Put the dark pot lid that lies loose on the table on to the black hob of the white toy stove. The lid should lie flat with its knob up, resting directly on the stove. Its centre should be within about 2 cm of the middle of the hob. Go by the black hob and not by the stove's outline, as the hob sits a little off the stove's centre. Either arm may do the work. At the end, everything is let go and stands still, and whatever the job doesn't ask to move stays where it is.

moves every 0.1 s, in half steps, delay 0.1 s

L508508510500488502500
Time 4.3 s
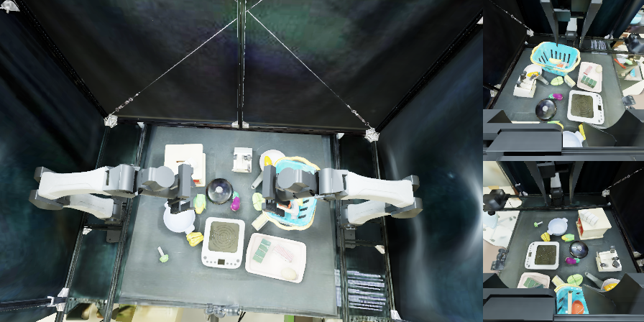C568 R514736311428569506508500600074 L458736313575566504505500400074

L516516520499478504500
L525530533499464506495
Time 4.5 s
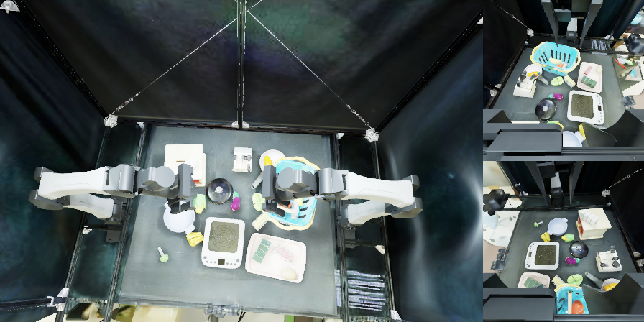C568 R514736311428569506508500600074 L458736313576565505507500400074

L531544542500454508495
L530556546499446512495
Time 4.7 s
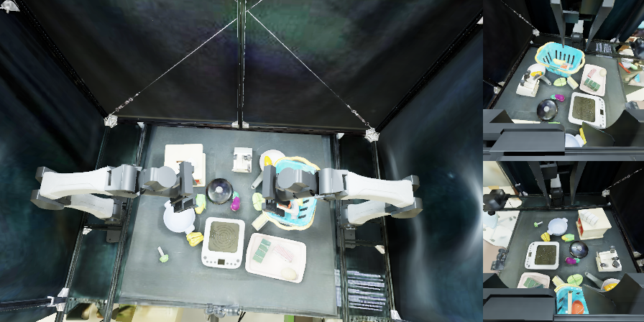C568 R514736311428569506508500600074 L461738316574566514520499402067

L528562546499444512500
L527566543498442510500
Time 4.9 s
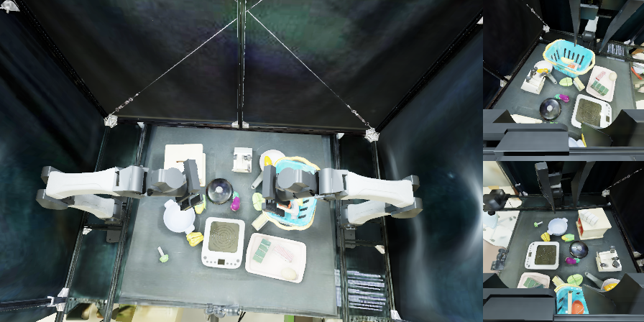C568 R514736311428569506508500600074 L463741319570568521529500404066

L523566541498442510500
L518572537498442510495
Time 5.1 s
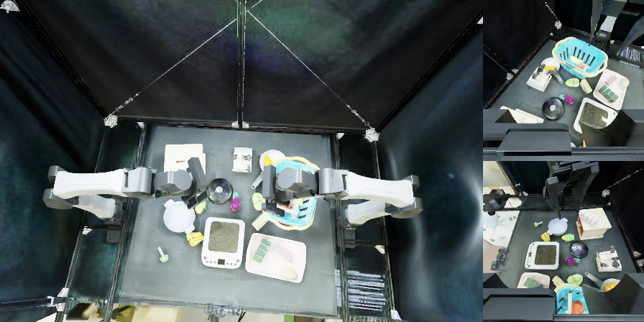C568 R514736311428569506508500600074 L465744322566569530542499409066

L516574535497442512495
L515576530498442510495
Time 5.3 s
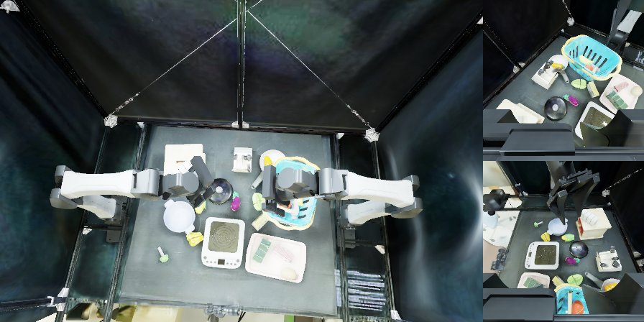C568 R514736311428569506508500600074 L466749324560570538554499416059

L514574528498442508500
L512570526496442507495
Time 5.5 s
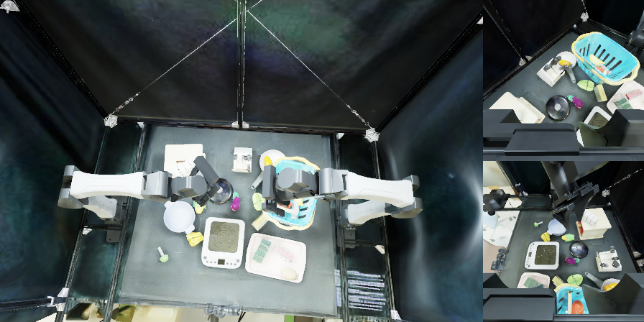C568 R514736311428569506508500600074 L468755326552573545565500424058

L512566526497442505500
L513566524497442503500
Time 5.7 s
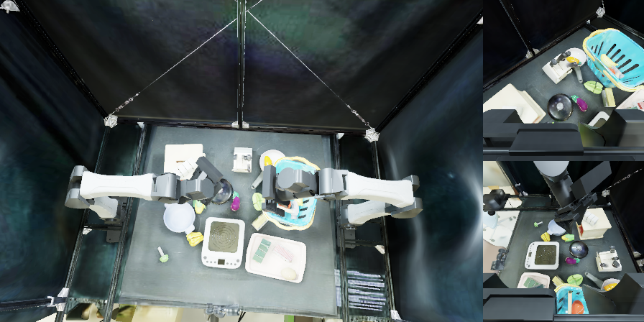C568 R514736311428569506508500600074 L468761328542575552577501436053

L511568521498442501500
L511570521498442501496
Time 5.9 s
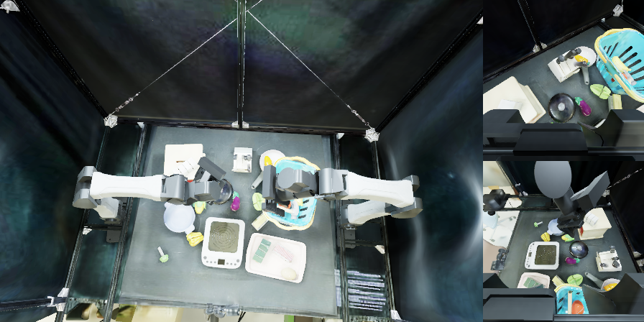C568 R514736311428569506508500600074 L469766329533576556585502447053

L510570519498442501500
L510572519498448500494
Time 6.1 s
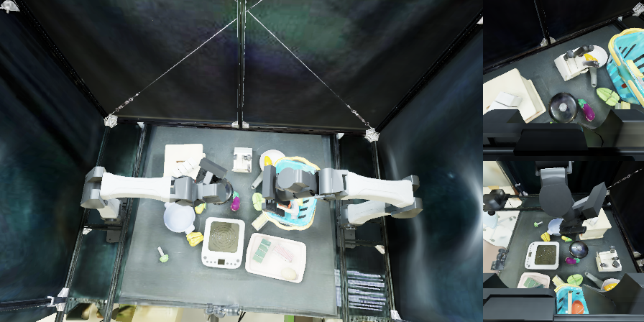C568 R514736311428569506508500600074 L469769330527577558590503456047

L508568516499454498500
L505560515498462500500
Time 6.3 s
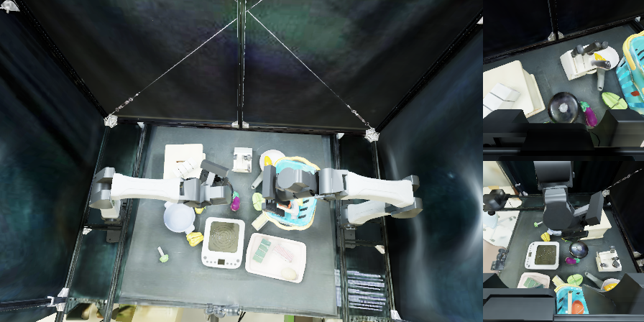C568 R514736311428569506508500600074 L471775330519577560595501468047

L503552515500474500500
L502546517502484500500
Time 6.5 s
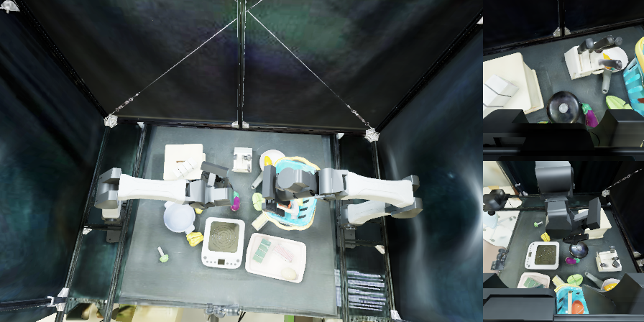C568 R514736311428569506508500600074 L472778330517578561596499473047

L498542516501490502500
L490548516502492509500
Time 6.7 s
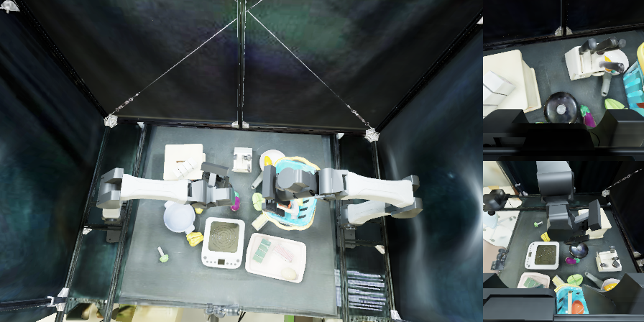C568 R514736311428569506508500600074 L473777331519577561597497475047

L482554514503494513500
L480560514503496513500
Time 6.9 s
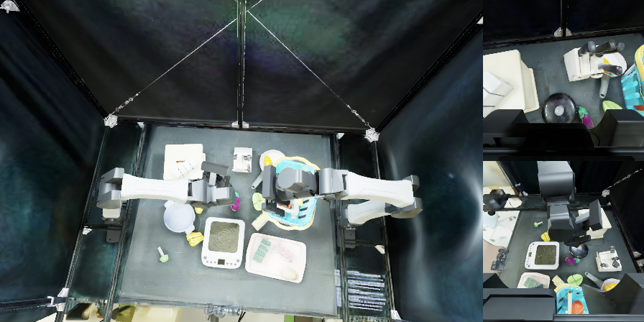C568 R514736311428569506508500600074 L474779331519577561597495476047

L478560513503496513500
L474558512503496515500
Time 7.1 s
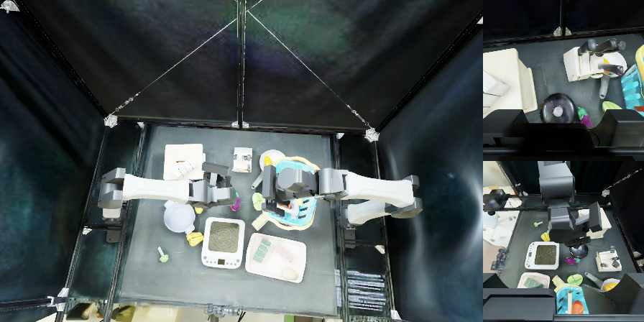C568 R514736311428569506508500600074 L474780331519577561597495476047

L474552512502496517500
L474548512502496517500
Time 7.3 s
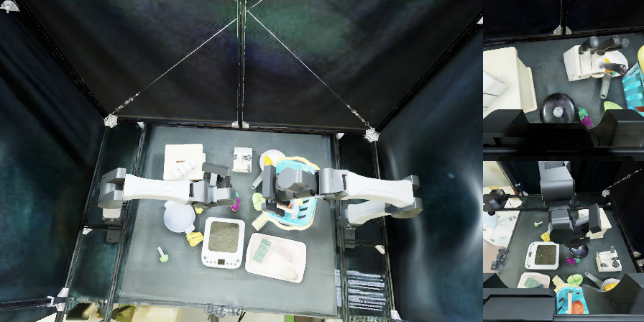C568 R514736311428569506508500600074 L474781331519577561597495476047

L474546512503496515500
L475542510503498515500
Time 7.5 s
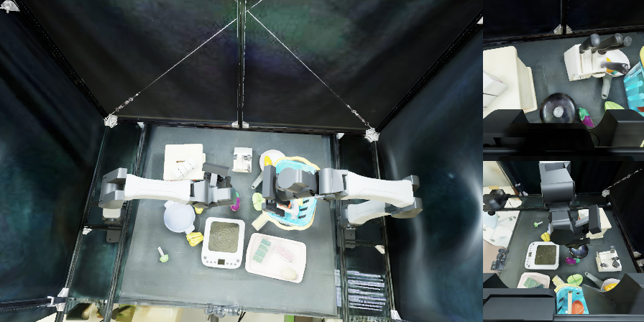C568 R514736311428569506508500600074 L474781332519577561597496476047

L475542510503498515500
L479534509501498513500
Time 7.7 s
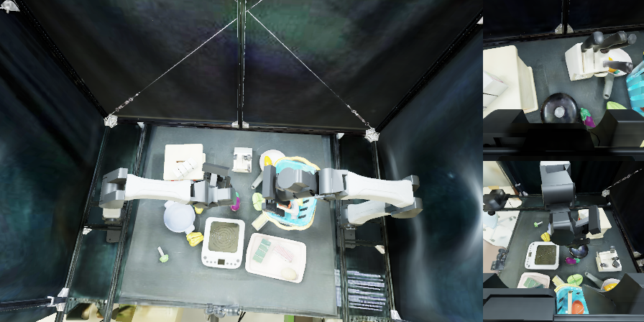C568 R514736311428569506508500600074 L473784332516577562597499476047

L488520505501498506500
L495508503
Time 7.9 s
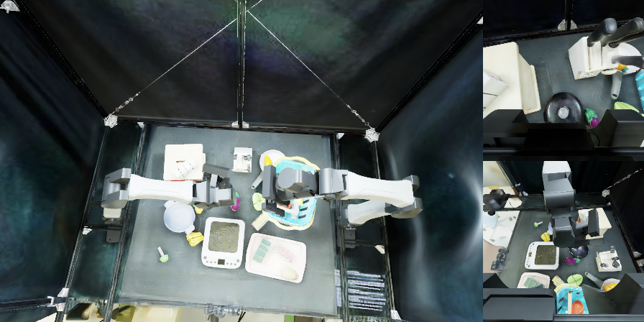C568 R514736311428569506508500600074 L471786333513577562597502477047

hold
hold
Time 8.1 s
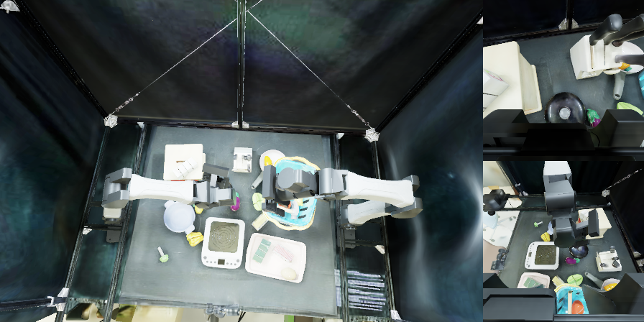C568 R514736311428569506508500600074 L471786333513577562597502477047

hold
hold
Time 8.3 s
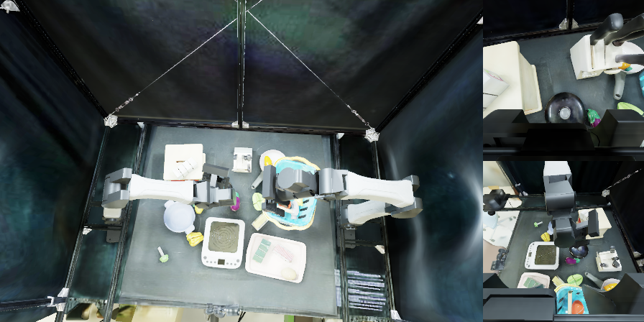C568 R514736311428569506508500600074 L471787333514577562597501477047

L502528507
L506556516
L501572521
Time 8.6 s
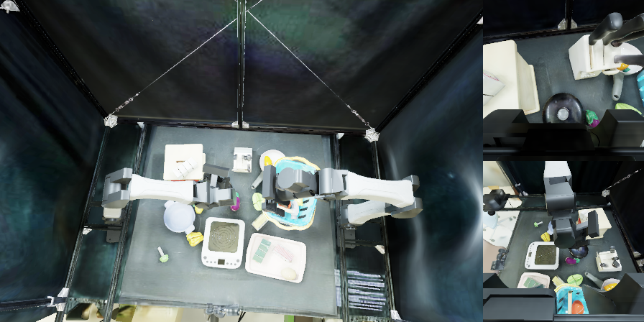C568 R514736311428569506508500600074 L473789334516577562598498478047

L495576519500502510500
L495558511500504508500
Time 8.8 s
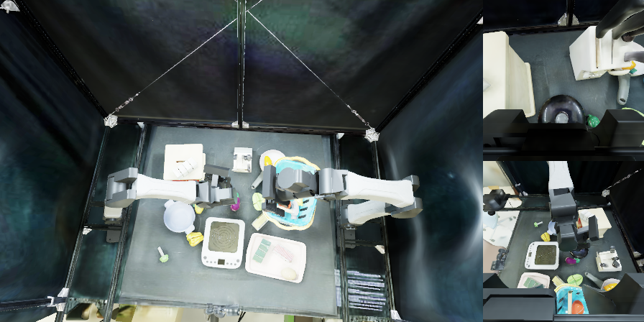C568 R514736311428569506508500600074 L473796336514577563598499479047

L499542506499504506500
L497522503499504506460
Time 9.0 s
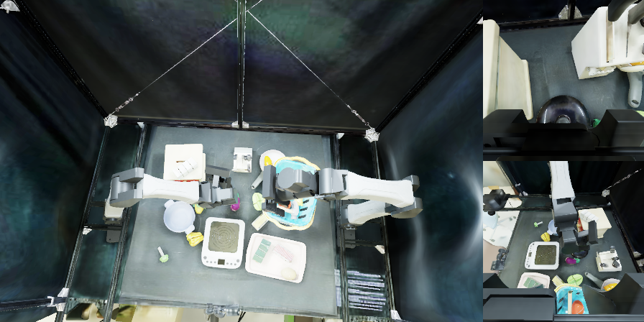C568 R514736311428569506508500600074 L473799337514576563598499479047

L494522501497504505460
L495522497496504507468
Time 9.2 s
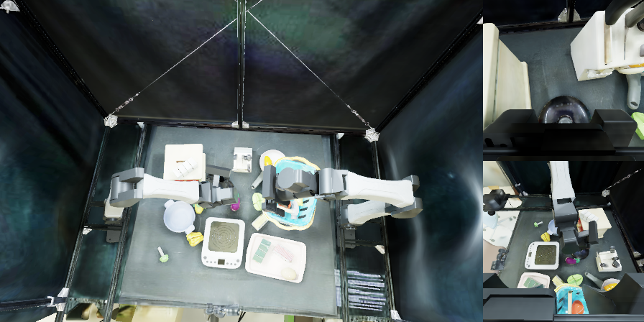C568 R514736311428569506508500600074 L474799338515575564598499478024

L492524492494504507477
L492522492494502507477
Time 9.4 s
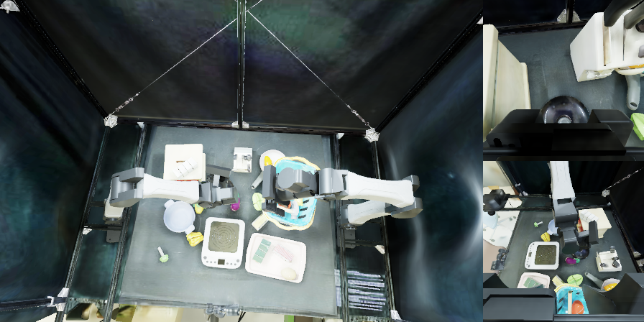C568 R514736311428569506508500600074 L474799338515575564598499478024

L491522494494502507478
L501508494494502507490
L509492496494502507490
L517468498495502505490
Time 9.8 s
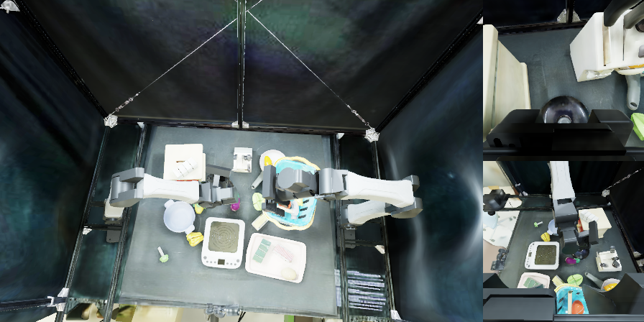C568 R514736311428569506508500600074 L474798338513576564598502478024

L523448497
L529428492
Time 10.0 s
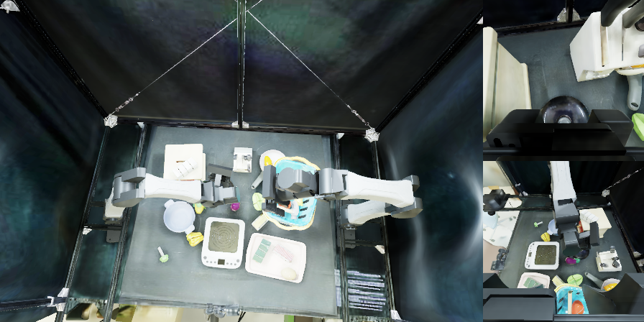C568 R514736311428569506508500600074 L472797338509578562597507478023

L538410488498502491490
L544398478501502486490
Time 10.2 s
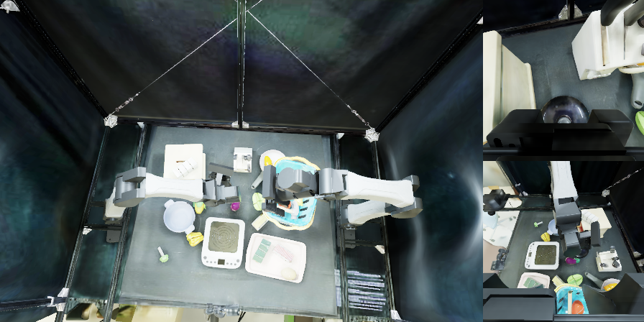C568 R514736311428569506508500600074 L473793337507579561597509478023

L543398465502502484490
L538424472502500482490
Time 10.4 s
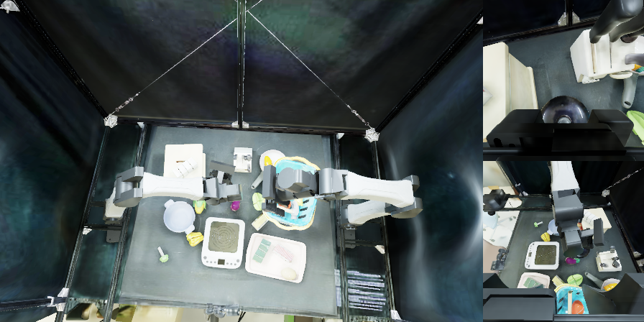C568 R514736311428569506508500600074 L474789336507579561597509478023

L534444479502500482490
L525458490504498484490
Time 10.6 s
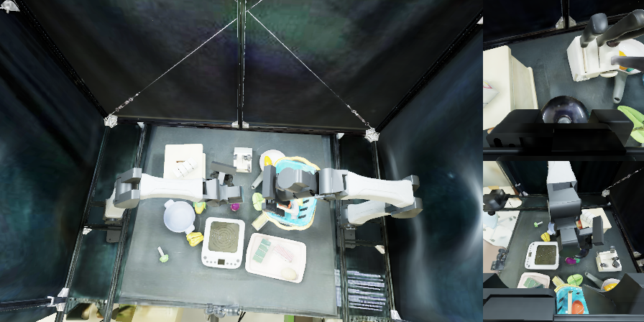C568 R514736311428569506508500600074 L475787334508579561597507477023

L524458495503498486490
L524458495503500486490
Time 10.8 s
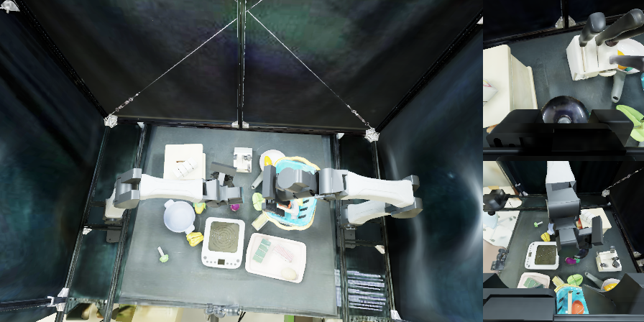C568 R514736311428569506508500600074 L475787334508579561597507478023

L524458495503500486490
L521464497503500486490
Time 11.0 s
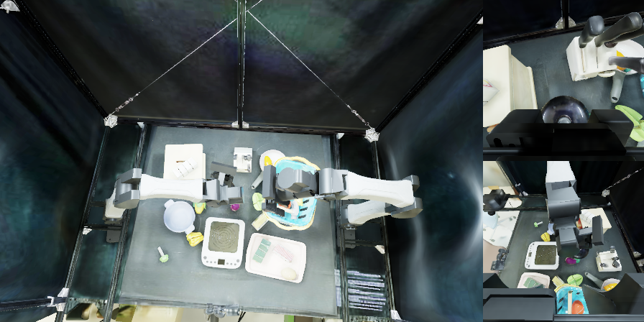C568 R514736311428569506508500600074 L477785334510578561597505478023

L513472497502500490490
L506478501503500495490
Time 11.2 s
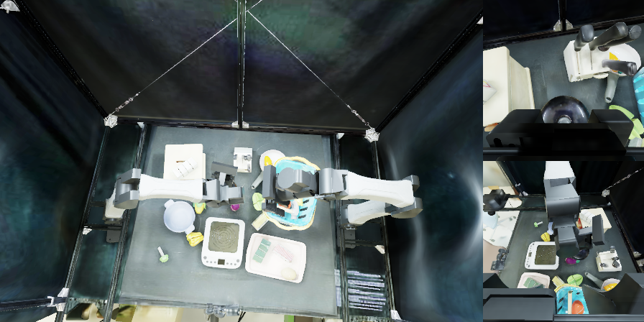C568 R514736311428569506508500600074 L478785333511578561597504477023

L503480503
L501482502
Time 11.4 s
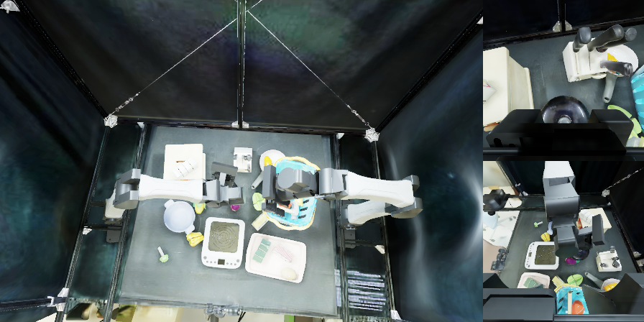C568 R514736311428569506508500600074 L478784333512578562597503478023

L500488502
L500488500
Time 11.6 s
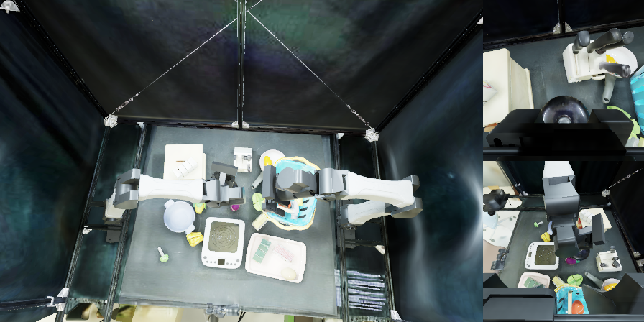C568 R514736311428569506508500600074 L478783334512577562597503478023

L500490500
L500492500
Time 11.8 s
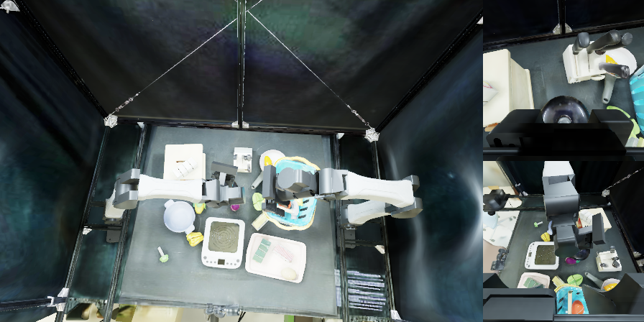C568 R514736311428569506508500600074 L478783334512577562597503478023

L500496500
hold
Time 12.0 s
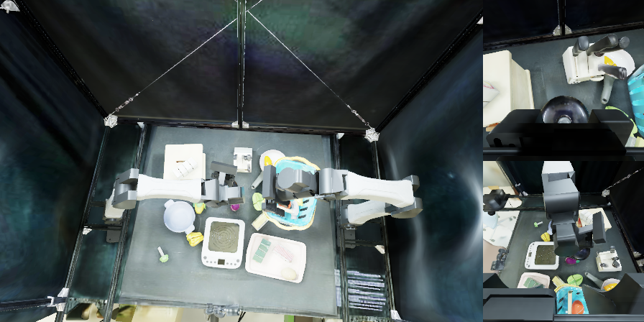C568 R514736311428569506508500600074 L478782334513577562597502478023

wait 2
L501492471500508500490
L499482442500514500490
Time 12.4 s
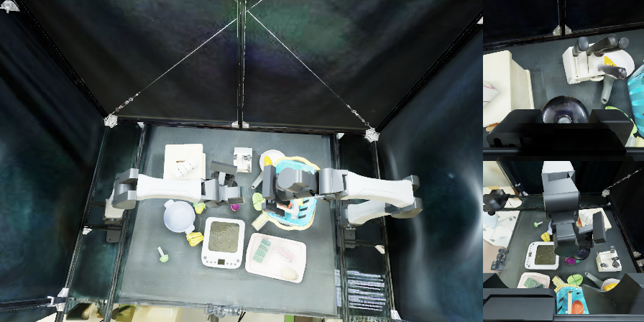C568 R514736311428569506508500600074 L478782332513577562597503476023

L501478420500520500490
L503478412499520498490
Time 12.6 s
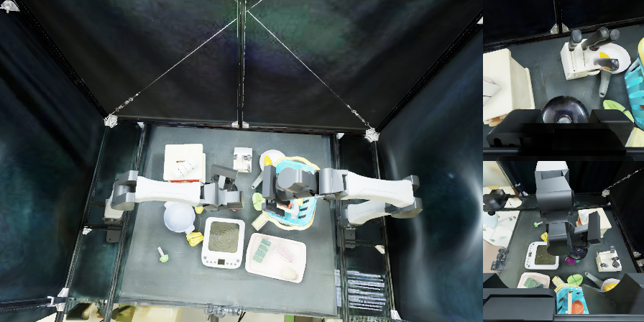C568 R514736311428569506508500600074 L478780324517577561595504469023

L505484421499518498490
L502492424499516498490
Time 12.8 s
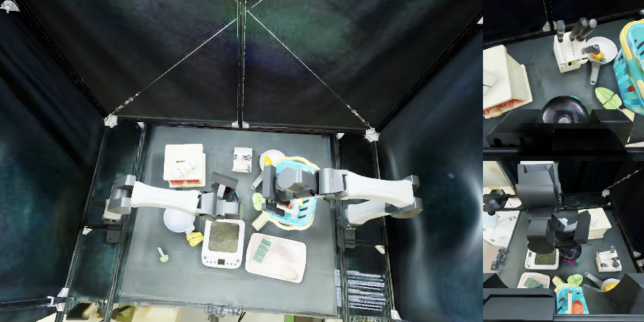C568 R514736311428569506508500600074 L478778318520577560593503465023

L502498422499518498490
L500502422499516498490
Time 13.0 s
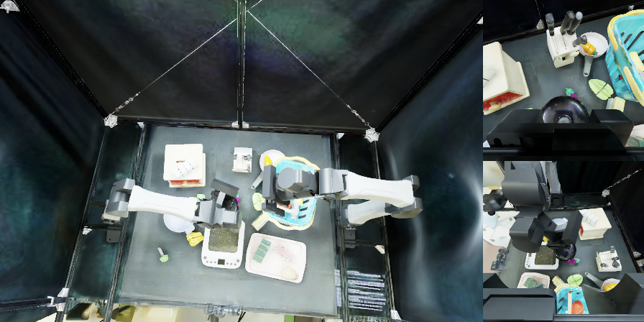C568 R514736311428569506508500600074 L478778312524577559591503459023

L498508421500518500490
L498516421500518500490
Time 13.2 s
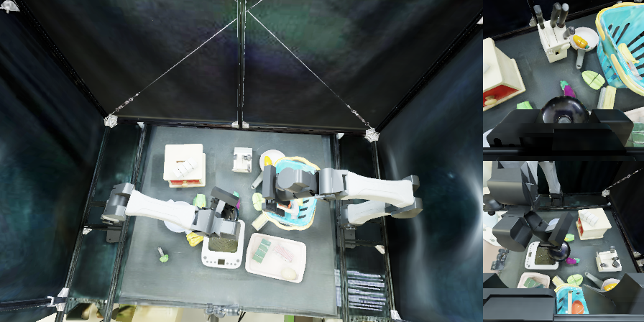C568 R514736311428569506508500600074 L478778303529577557588502453023

L499522426500516500490
L501544434500512500490
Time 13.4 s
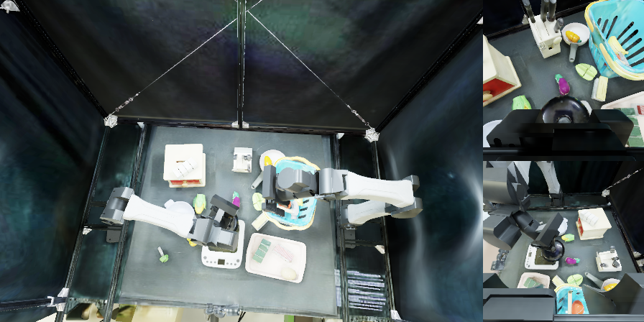C568 R514736311428569506508500600074 L478778296533577555585501448023

L504566441500508502490
L497566468502502507490
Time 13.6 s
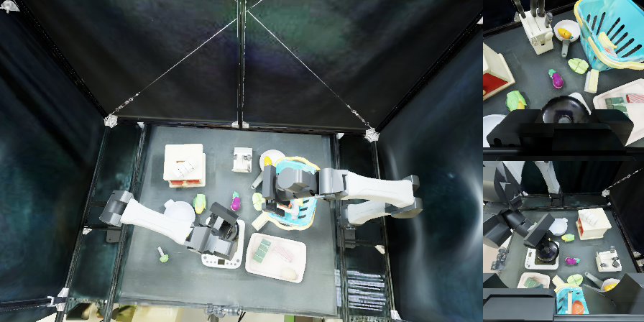C568 R514736311428569506508500600074 L480778290538576552584496445023

L488582489505500512490
L488592499505498514490
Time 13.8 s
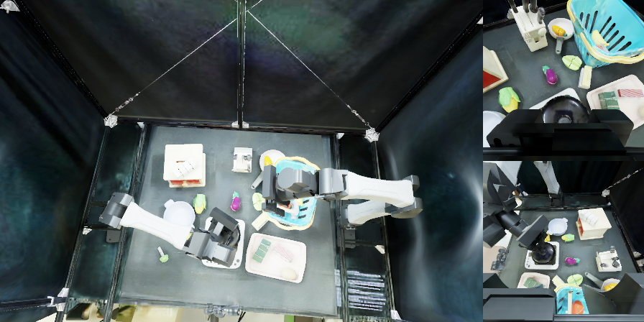C568 R514736311428569506508500600074 L480780288539576552583495445023

L484590506507498514490
L480590507506498516490
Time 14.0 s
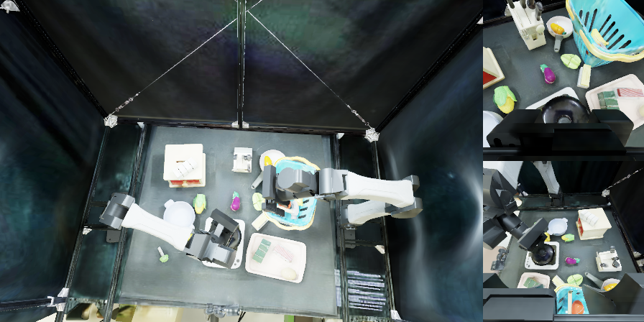C568 R514736311428569506508500600074 L481782288539576552583495445023

L479576509506498516535
L482566508507498514535
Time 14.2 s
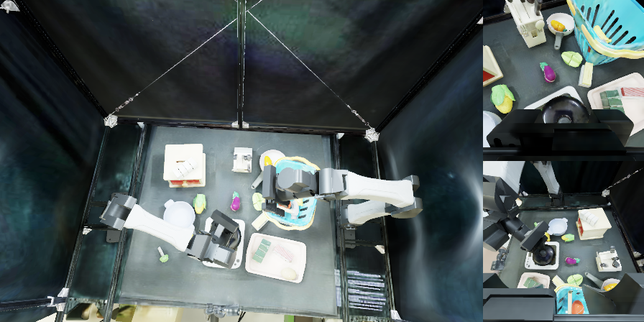C568 R514736311428569506508500600074 L480784289538576552584496445036

L482560508505498514532
L482560508505498514511
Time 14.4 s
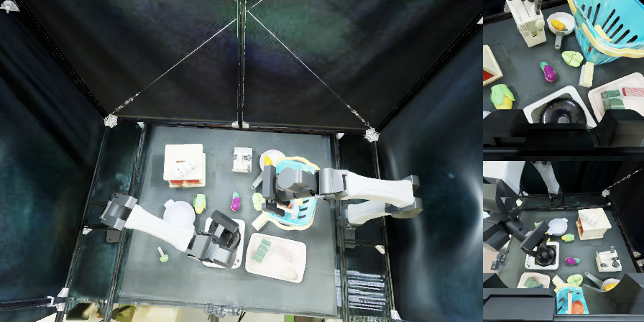C568 R514736311428569506508500600074 L480784289538576552584495446060

L482560508505500515500
L482558508505500515500
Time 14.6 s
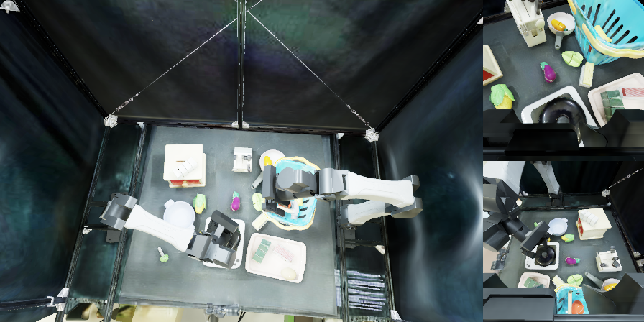C568 R514736311428569506508500600074 L480787289537576553584497446058

L482550506505500514500
L489530504502500509500
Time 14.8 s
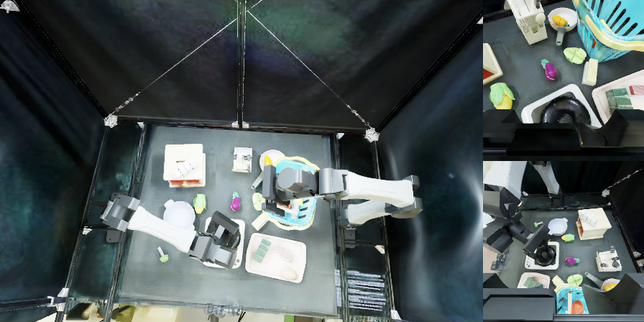C568 R514736311428569506508500600074 L478790289534577554584501446058

L498510501
L496490493
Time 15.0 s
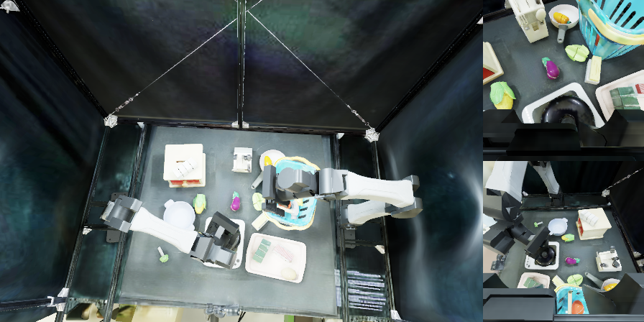C568 R514736311428569506508500600074 L478790289534577554584501446058

L495470485
L491436479500500502511
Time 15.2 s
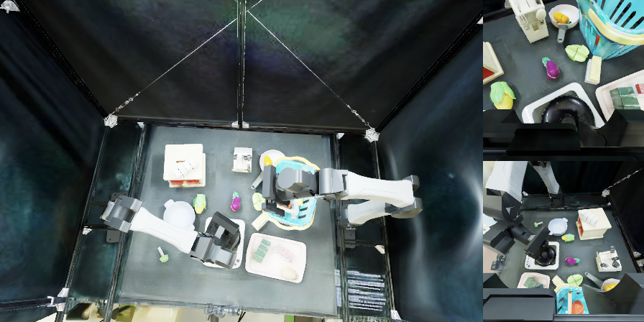C568 R514736311428569506508500600074 L477790290532577555584504446058

L490404471497500495511
L490380473495500488510
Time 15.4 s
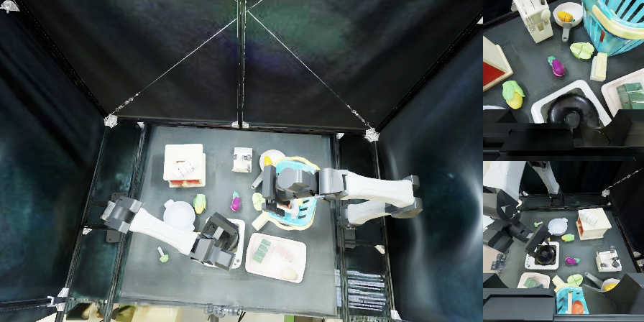C568 R514736311428569506508500600074 L473785288527578557583511446071

L484370480492500484500
L480372487491498479500
